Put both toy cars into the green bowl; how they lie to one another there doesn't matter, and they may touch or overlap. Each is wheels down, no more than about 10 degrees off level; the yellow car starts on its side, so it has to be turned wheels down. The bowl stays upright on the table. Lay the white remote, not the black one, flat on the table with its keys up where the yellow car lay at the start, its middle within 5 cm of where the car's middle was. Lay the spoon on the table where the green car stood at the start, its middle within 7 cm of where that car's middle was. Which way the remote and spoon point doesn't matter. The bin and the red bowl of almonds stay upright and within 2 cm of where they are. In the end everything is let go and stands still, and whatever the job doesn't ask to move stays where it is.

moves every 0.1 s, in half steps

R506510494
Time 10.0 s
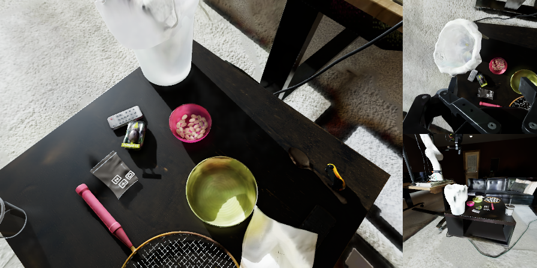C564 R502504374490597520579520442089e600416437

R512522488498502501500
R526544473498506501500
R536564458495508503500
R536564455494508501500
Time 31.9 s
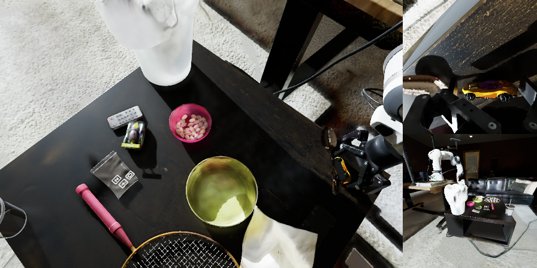C564 R595672305471596497511500401089e611505348

hold
hold
R500500500500502500460
R500500500500502500460
R500500500500502500460
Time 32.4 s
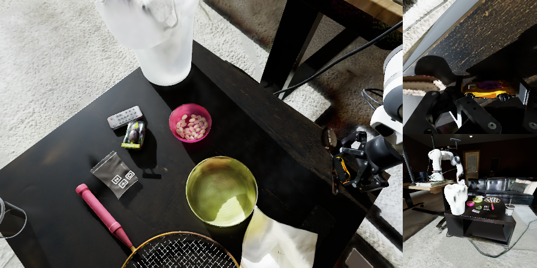C564 R595672305471596497511500401073e611505348

R500500500500502500460
R499500503500500500460
R499500503500500500460
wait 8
R501498502501500497490
R504494502501500495490
R506476503502498483490
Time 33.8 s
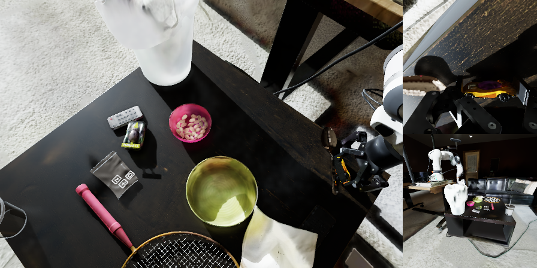C564 R595672305472596497511500401073e609505348

R508456502504496472490
R503434505511486468490
R493414504518478471490
R484402500524468481490
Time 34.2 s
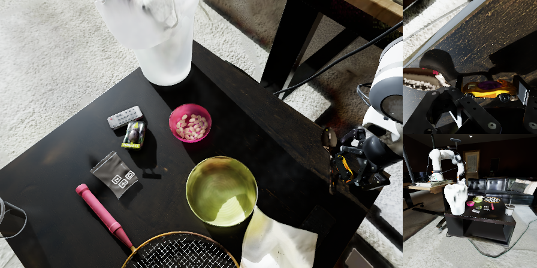C564 R596668305484599499518502402073e600500345

R477398497526460489490
R469404499530456496490
R466414501531452501490
R457426502531452501490
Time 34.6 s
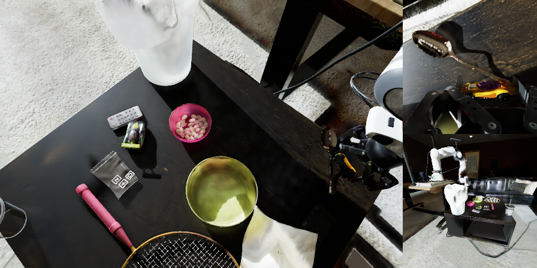C564 R591658304486599509539514409073e584491344

R449434500529450502490
R441444498529452502490
R436448494529452502490
R432456487527452503490
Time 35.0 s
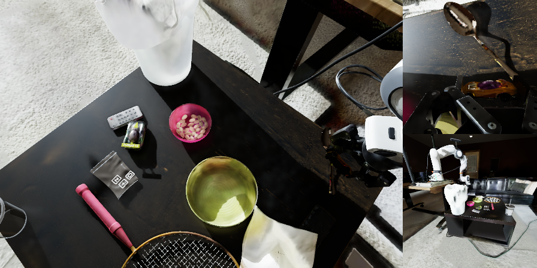C564 R584653306481596520560527424073e577487345

R431460480527452503490
R428466480527452503490
R428472480527452503490
R429478477527452503490
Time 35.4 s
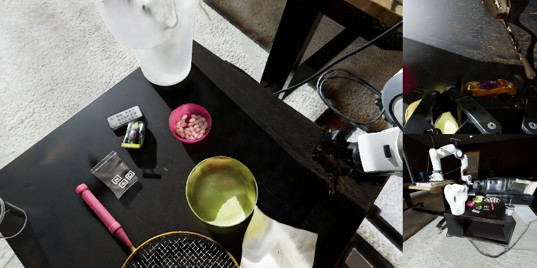C564 R574650305474593527575537446073e573487345

R429484477527454503490
R428490475526454501490
R428494475526454501490
R425496475526452501490
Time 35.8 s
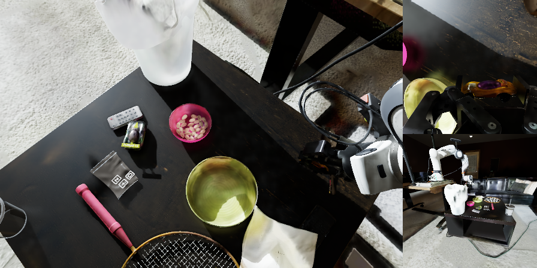C564 R565649304466588533585544471073e572490345

R423496476527452503490
R422494474527454503490
R420492475527454503490
R419492473525454504490
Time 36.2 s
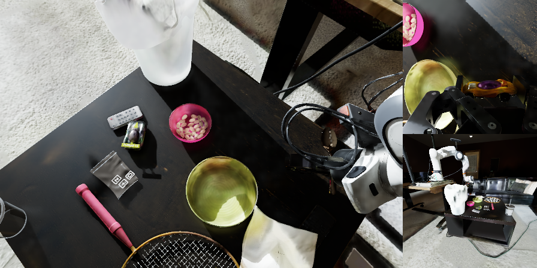C564 R556649302458583535589546499073e571494345

R415492473526452505490
R413490474526452505490
R413490474526452505490
R415488473526454505490
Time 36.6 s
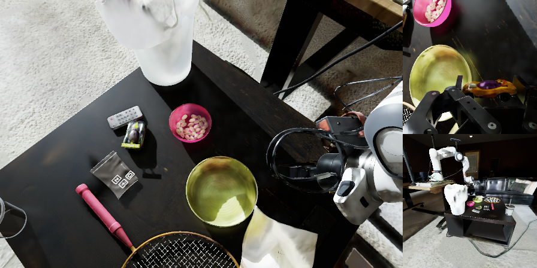C564 R546649301449579534586544527073e571497345

R415488473526454505490
R416486475527452507490
R416486475526452508490
R416486475526452508490
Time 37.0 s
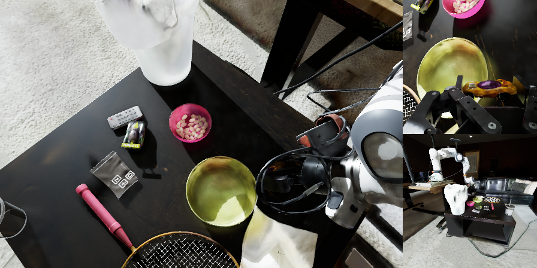C564 R536650299440574531576539552073e570500346

R416486475526452508490
R417484472526452508490
R417484470526452508490
R419486469525450506490
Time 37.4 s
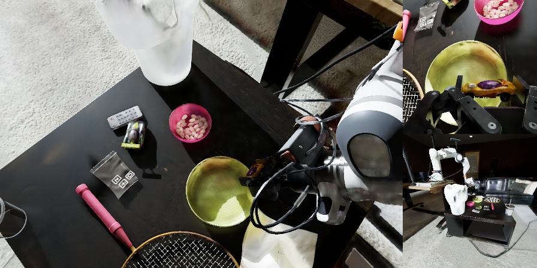C564 R526649298432569526560531574073e569502346

R421490468525450506490
R421492468525450506490
R422494469525450506490
R422496469525450506490
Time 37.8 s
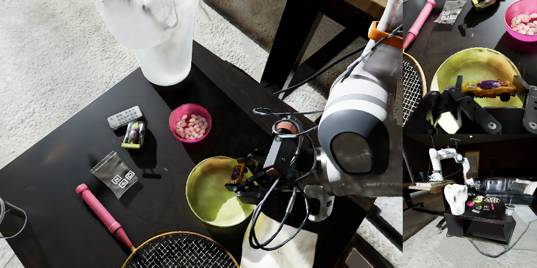C564 R516650296426565517539521590073e568503346

R423498468524452505490
R442494472516466504490
R446496471515468505490
R451498471512470505490
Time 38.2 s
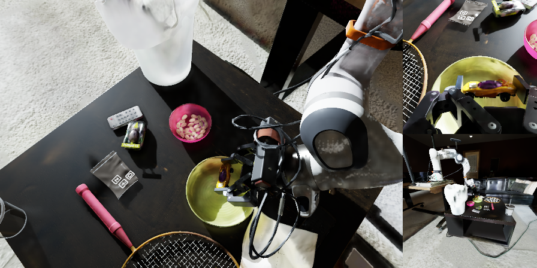C564 R509651295423563510522511597073e567505347

R456498472512474505490
R457500474509476504490
R460500475509478504490
R462500474506478503490
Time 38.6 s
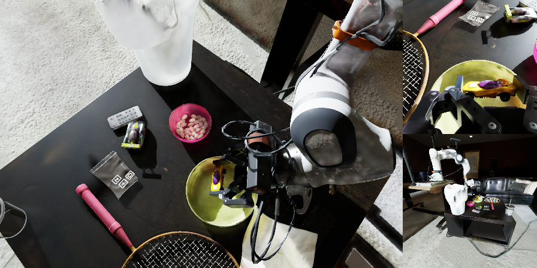C564 R505652294422563505511505599073e567507347

R468498477505484504490
R468498477505484504490
R471500478505484504490
R472498477504486502490
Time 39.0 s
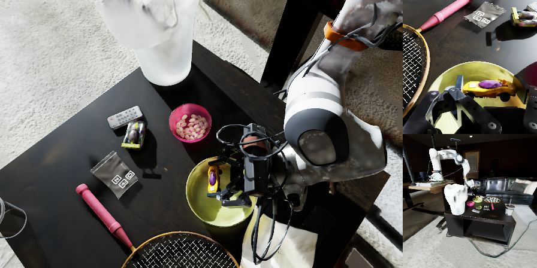C564 R503654294422562502504501600073e566509347

R473498478502488503490
R475498477502488503490
R475494477500492504490
R478492478499494503490
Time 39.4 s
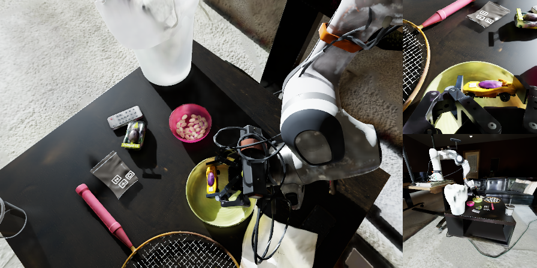C564 R503655294422562501500499600073e566510348

R481490479
R481488479
R481488479
R480488482
R480488482
R480488482
R480488482
R480488482
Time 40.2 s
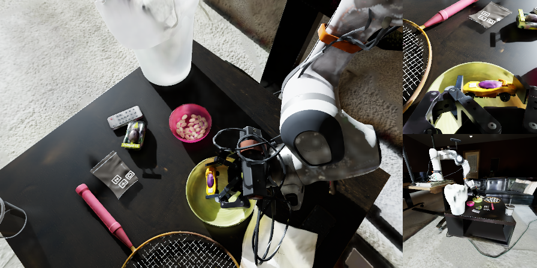C564 R502655293421562500499499600073e566510348

R482490485
R488494491
R492498498
hold
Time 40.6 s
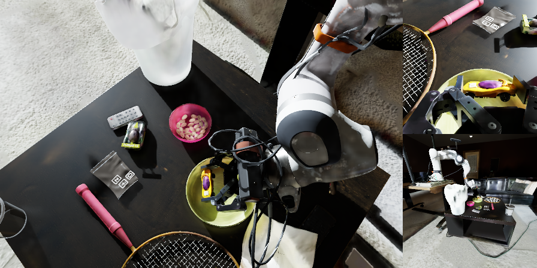C564 R499654291421561498498500600073e565510348

R503502501
R507504500
R507504500
R507504500
R507502500
R507502500
R504502500
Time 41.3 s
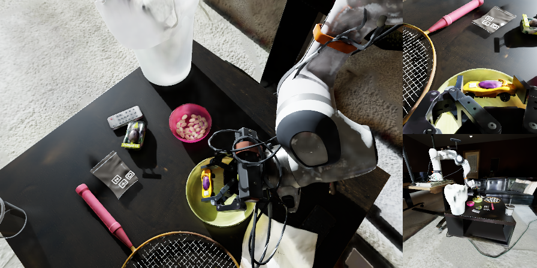C564 R500654291421561498498500600073e565511348

R503502501
hold
R500508500
R497516499
R494532497501502497490
R492544498
R494540497
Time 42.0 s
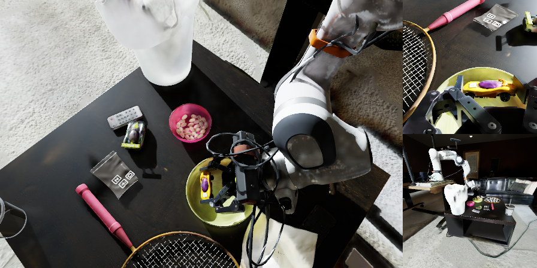C564 R499657291421561498497500600073e564514349

R497542499
R502540499
R503532498
R503530498
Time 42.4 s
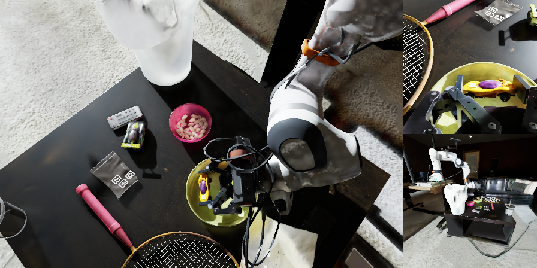C564 R498662290421562498497500600073e564520351

R504526500
R503524501
R504518502501506497490
R505518504501506497490
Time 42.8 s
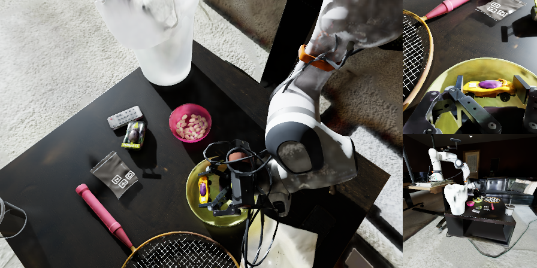C564 R498665290421562497496500600073e564524352

R505518504501506497490
R505518504501506497490
R505516504501506497490
R505512504501506497490
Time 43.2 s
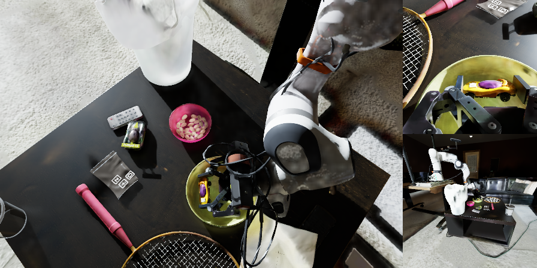C564 R498667290421562497496500600073e563526353

R506508506501506497490
R506506506501506497490
R506504506501506497490
R506504506501506497490
R506504506501506497490
R506504506501506497490
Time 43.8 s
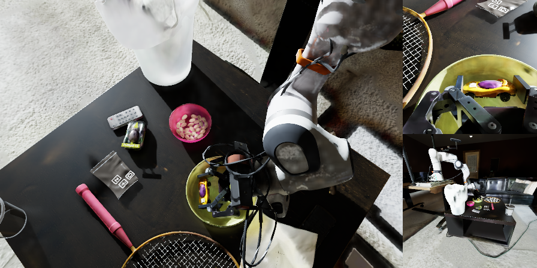C564 R498667290421562497497501600073e563527354

R506504506501506497490
R507504505
R506504503
R505504504
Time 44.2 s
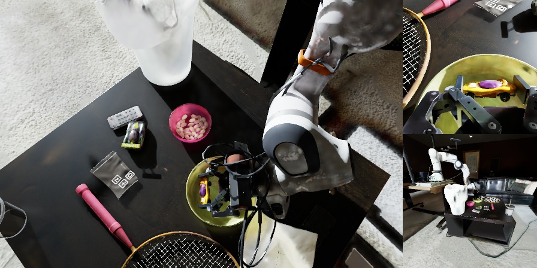C564 R498667290422563498499501600073e563527354

R505504504
R505504504
R505504504
R505504504
R505504504
R505502504
R504502502
R504502502e493502504
R504504502503500501516
R504504502502500499516e501504502
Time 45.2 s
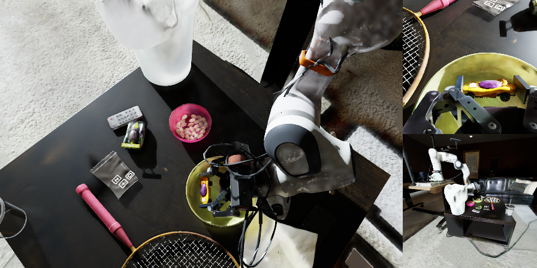C564 R499667290422563500500500600075e563527354

R500504500500498500516
R498504501500498500512
R497500495
R495496491
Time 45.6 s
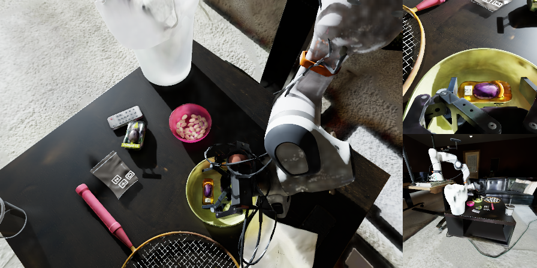C564 R499669292422563501500499600089e563527354

R494492490
R494492490
R494492490
R494492490
R494492490
R495492491
R495492491
R495494491
R495494491
R496484493
R494476494
R494454494
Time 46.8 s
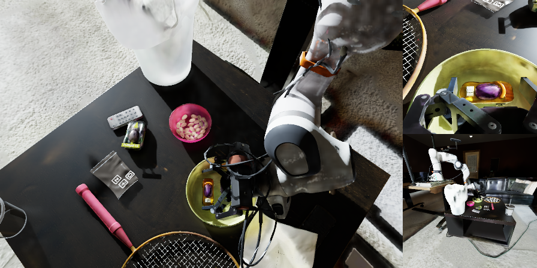C564 R499668291422563500500499600089e563527354

R495432496
R489418504493512495500
R484410516485526490500
R474418534479540484486
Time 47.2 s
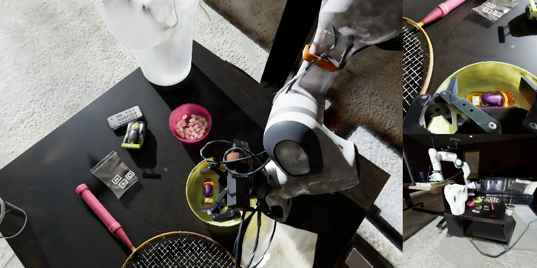C564 R497661289424564502506503600089e562520352

R467428550475546482486
R461444560475548477486
R462456566475548477500
R464464565475550477500
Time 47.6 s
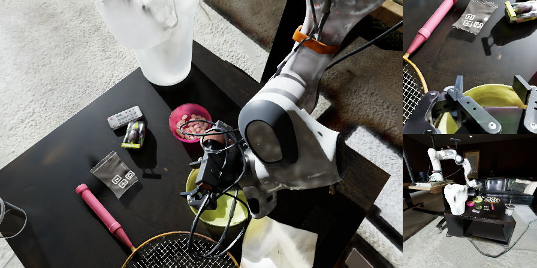C564 R489655295431572511528513595075e554511352

R466468564473550478500
R468472560473550478500
R467476559473550478500
R467478559473550478500
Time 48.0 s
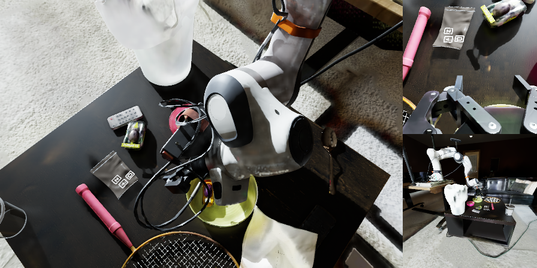C564 R482654303442580517551520584075e545506356

R468480556473550478500
R468480556474550480500
R470482555474550480500
R470482555474550480500
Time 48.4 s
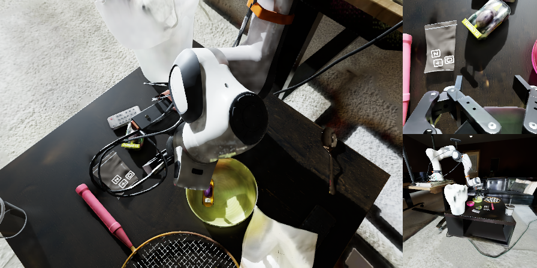C564 R474654310454587519571523566075e535504363

R470482552474550480500
R470482552474550480500
R470482552474550480500
R471482549474550480500
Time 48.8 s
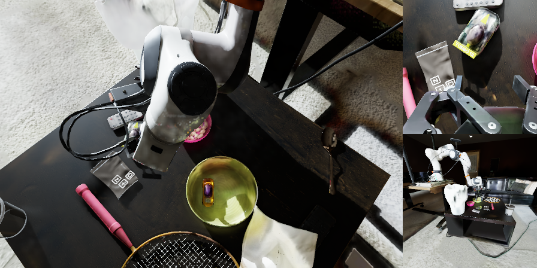C564 R466654317467593517587523544075e527503371

R473482548474548480500
R473482548474548480500
R473482546476546479500
R489484532484532484500
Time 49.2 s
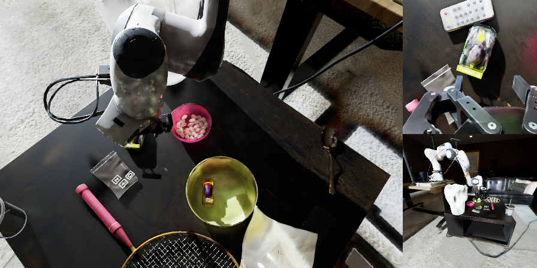C564 R459653324479597512596519519075e520503380

R493486527484528484500
R496488521485524486500
R502490515486520488500
R500492516487518489500
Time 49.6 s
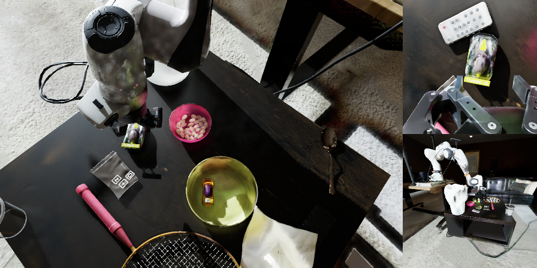C564 R455652328485599508599515506075e516503386

R502494515488516488500
R505496513489516490500
R507496508492512491500
R507498508493510492500
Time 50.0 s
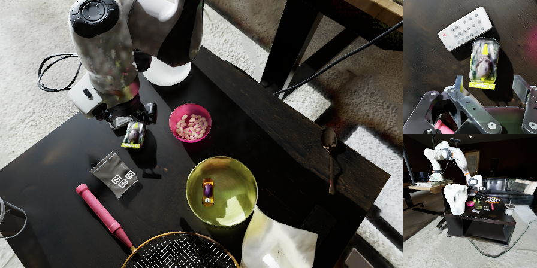C564 R453652330489599505599511497075e514503389

R506498506490510492500
R506498506493510492500
R506498506493508492500
R505498504494506494500
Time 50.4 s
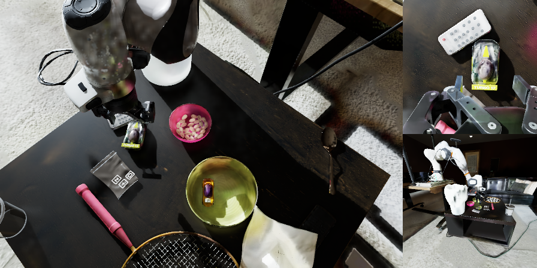C564 R452652332491600503599509492075e513504392

R507500500495504496500
R511500498495502496500
R511500496
R512498493
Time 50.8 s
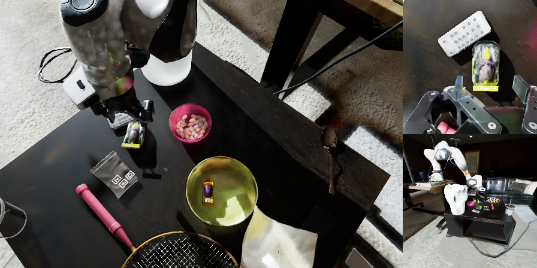C564 R452652332492600502599508490075e512504393

R510498494
R510498494
R510498497
R510498497
R510498497
R510498497
R511498496
R510500497
R509500499
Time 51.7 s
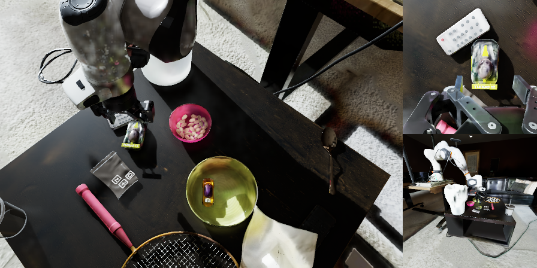C564 R452652332493600501599507490075e512504393

R507500500
R507500500
R507498500
R507498500
R507498500
R507498500
R507498500
R507498500
R507498500
R505498501
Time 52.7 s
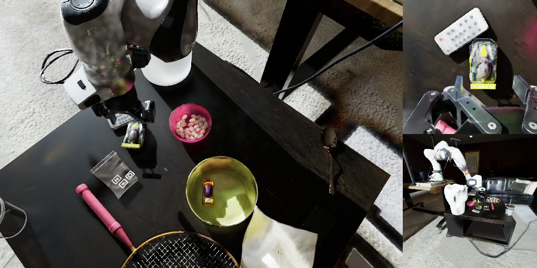C564 R453652331493600500599507490075e512504393

R504498502
hold
R499496503
R498496501
R498496501
R498496501
R497496502
R497496502
R497502502
R497508502
R496524500
R494540501
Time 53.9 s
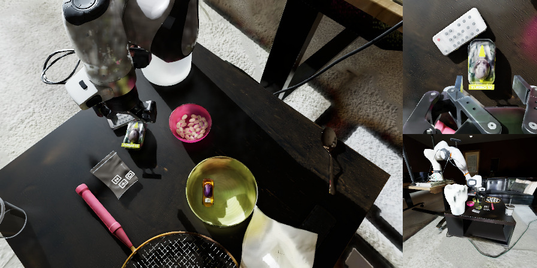C564 R454653332494600500599506491075e512505393

R491556501
R487568498
R485558497
R484556493
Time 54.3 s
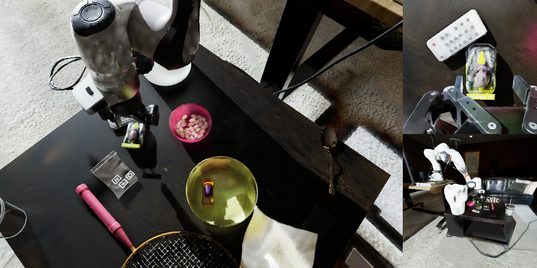C564 R454659333494600500599506491075e513511394

R483548491
R485540490
R486538492
R489534493
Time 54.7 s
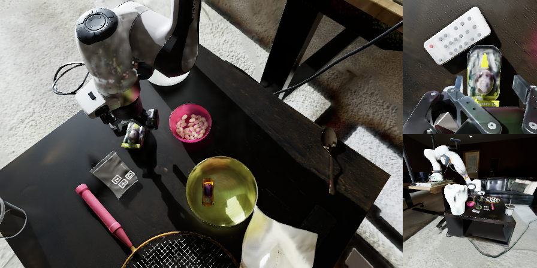C564 R453664332494600499599506491075e514517394

R489532493e527546475
R490528492e526538473
R489526493506498503500
R489526493507498505500
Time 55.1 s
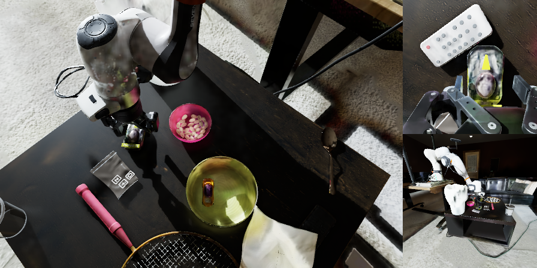C564 R453667332495600498599505490075e516520393

R490522494506498503500
R490522499506498503500
R491520501506498503500
R493516500506500503500
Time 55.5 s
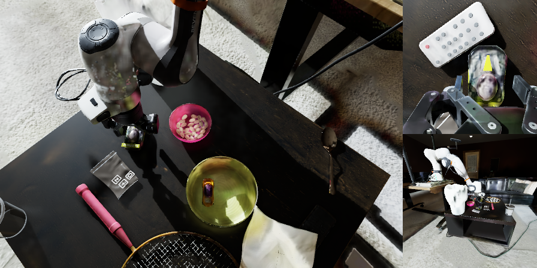C564 R453669332494600498599506491075e517522392

R492512498505500501500
R494510497505500501500
R494508497505498501500
R495508496505498501500
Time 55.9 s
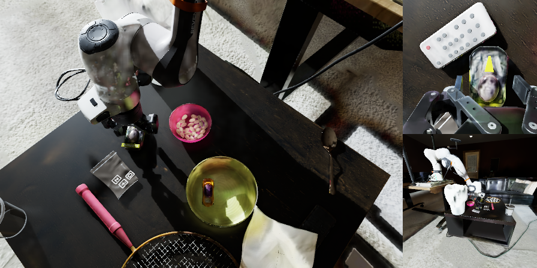C564 R452669332494600498599506491075e517523392

R496508498505498501500
R498508497
R498508497
R498508497
R498508497
R498508497
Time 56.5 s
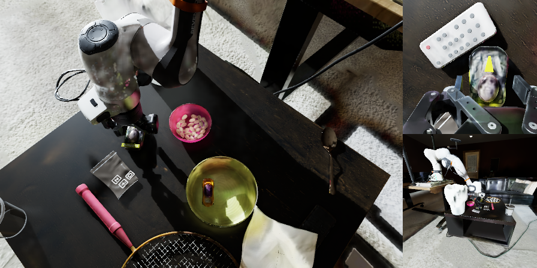C564 R452669332494600499599506491075e518523392

R495508496
R495506499
R496506500
R495504503
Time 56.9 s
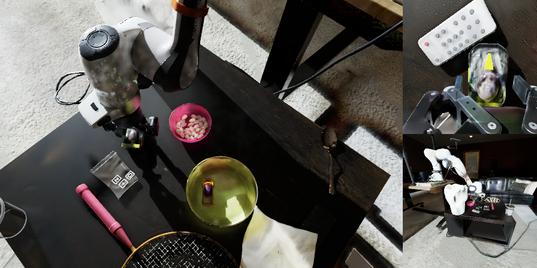C564 R453670331494600500599506492075e519525391

R494502506
R496500505
R496500505
R498500504
R498500504
R498500504
R498500504
R498500504
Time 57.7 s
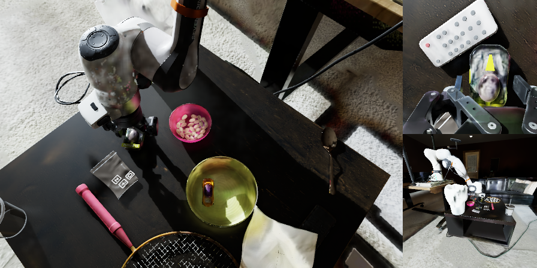C564 R452670331494600500599506492075e519525391

hold
hold
hold
R500500500500500500460
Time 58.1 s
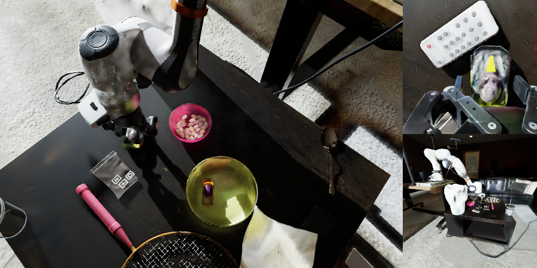C564 R452670332493600501599507492075e519525391

R500502500500500500460
R500502500500500500460
R500502500500500500460
R500502500500500500460
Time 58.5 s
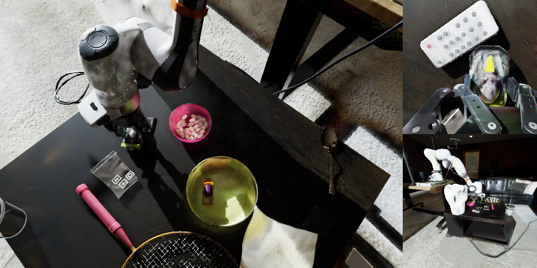C564 R452670332494600501599507492053e519525390

R500502500500500500460
R500492500500500500460
R500484500
R503458498
R507430496
R540404477
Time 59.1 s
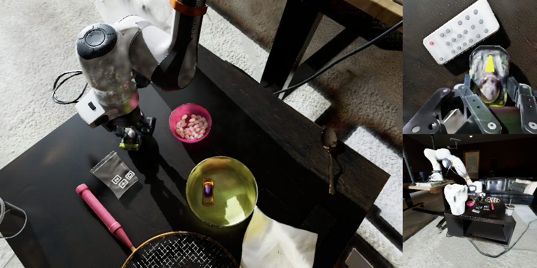C564 R451668330493600500599507492053e518522390

R576386460
R600400457502500499490
R612422462
R611442472
